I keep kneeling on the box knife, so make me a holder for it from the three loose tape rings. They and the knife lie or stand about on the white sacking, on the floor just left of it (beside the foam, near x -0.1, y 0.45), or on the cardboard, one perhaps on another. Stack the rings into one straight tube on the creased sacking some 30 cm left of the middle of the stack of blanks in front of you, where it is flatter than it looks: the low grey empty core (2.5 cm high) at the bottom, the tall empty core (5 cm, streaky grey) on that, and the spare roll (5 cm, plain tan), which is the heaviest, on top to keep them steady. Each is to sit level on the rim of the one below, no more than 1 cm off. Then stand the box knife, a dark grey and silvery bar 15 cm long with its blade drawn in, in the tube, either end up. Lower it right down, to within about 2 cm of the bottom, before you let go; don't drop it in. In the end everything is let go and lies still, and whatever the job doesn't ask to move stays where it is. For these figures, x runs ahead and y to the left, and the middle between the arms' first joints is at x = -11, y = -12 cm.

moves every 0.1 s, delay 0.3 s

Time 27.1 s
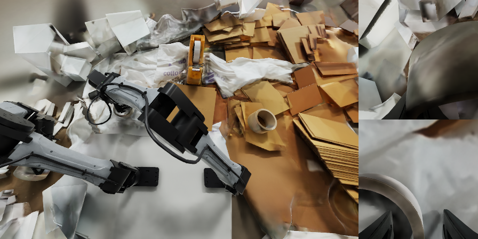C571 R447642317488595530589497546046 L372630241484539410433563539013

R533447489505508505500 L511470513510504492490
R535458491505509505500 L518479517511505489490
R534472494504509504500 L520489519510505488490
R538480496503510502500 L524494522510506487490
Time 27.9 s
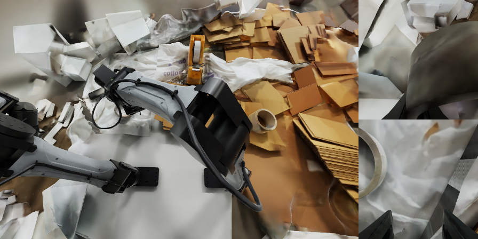C571 R466627308491595531592497538046 L377615247481553417440560553013

R537483496504509502500 L525499521510505488490
R538483497504509503500 L525500521510505488490
R539484496504509503500 L526501521510505487490
R538486496504509502500 L525501521510505487490
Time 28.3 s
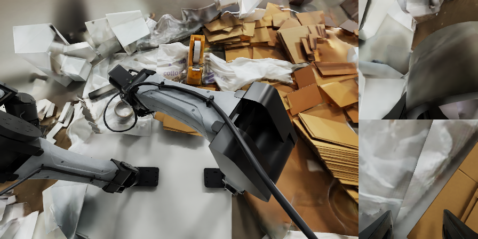C571 R479623305492594533595497532046 L383612253482563425448559562013

R538486496505509502500 L525501521510505487490
R540488495504509502500 L526502522510505487490
R538489496504508502500 L525501521510505488490
R539488496504508502500 L525501522511505488490
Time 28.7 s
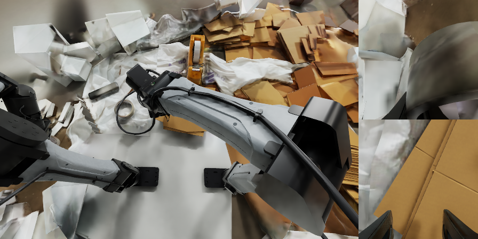C571 R492619302493594535597498525046 L390610259484571432457557570013

R540490494504508502500 L525501522511506487490
R539491494504507501500 L524502521510505488490
R539492493503506501500 L525502521510506487490
R541493492502506500500 L525501522510506487490
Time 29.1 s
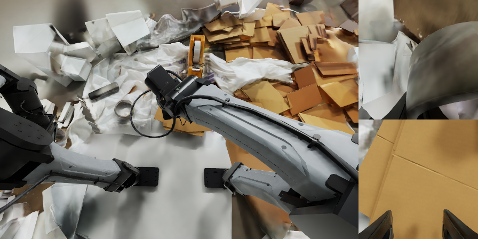C571 R504617299494593537599499517046 L396610265487579440466553577013

R539494492502505500500 L524501521509505487490
R538494492502505501500 L524501522509505487490
R539495491501504501500 L524501523510505487490
R536496490501504501500 L523499523511505488490
